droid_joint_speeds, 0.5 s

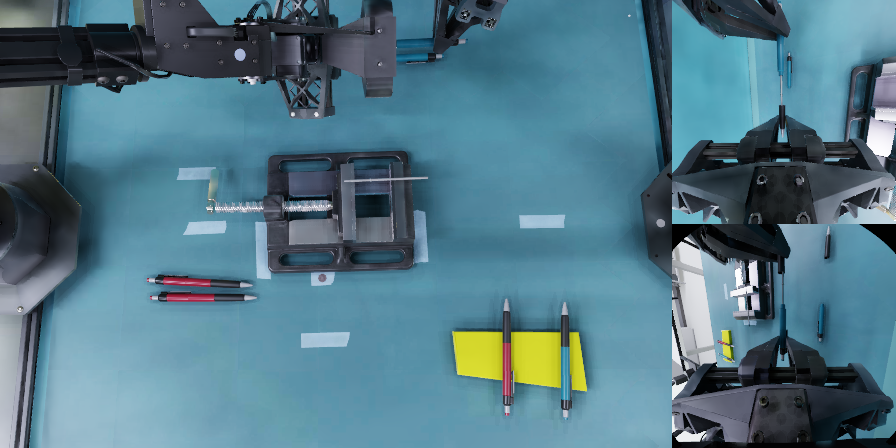R joints -48 20 5 35 77 -54, 220 -108 124, -47 34 -81, 86 0 -50, 8. L joints 18 13 15 34 36 0, 213 24 121, 47 -35 -81, -87 0 -50, 8. Camera -156 1 782, 22 3 -98, -1 -100 -4

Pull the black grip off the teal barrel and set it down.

[0.00, 0.00, 0.00, 0.00, 0.00, 0.00, 1.00, 0.04, -0.11, 0.17, 0.02, -0.06, -0.01, 1.00]
